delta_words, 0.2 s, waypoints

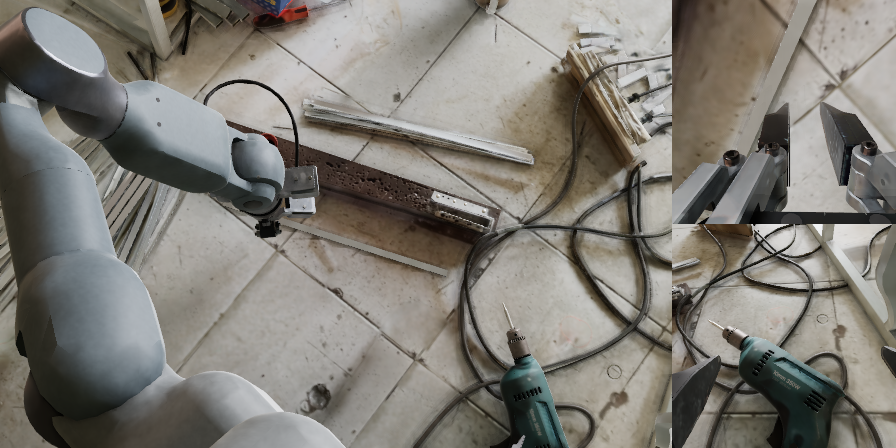R 305 1212 -34, 46 58 67, 81 3 -58, 101. L -109 1387 344, 2 100 0, 12 -1 -99, 20. Camera 1441, 0 97 24, 100 0 0

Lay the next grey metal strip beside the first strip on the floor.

L left 26 up 2 near 3 ccw 6 close 1
